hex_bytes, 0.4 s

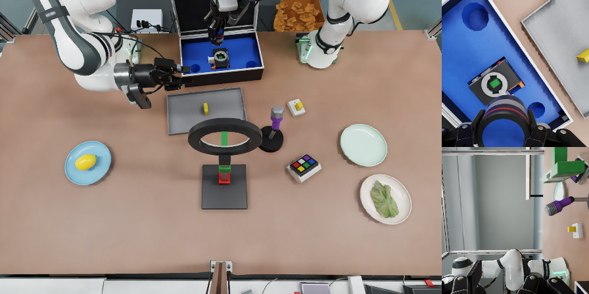R -113 586 452, 100 0 1, 0 100 1, 54. L -24 718 749, -11 99 -2, -50 -8 -86, 57. Camera 943, -1 94 33, 100 1 0

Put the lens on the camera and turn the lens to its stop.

80080D80080080080064378B75097783886C73BCEA
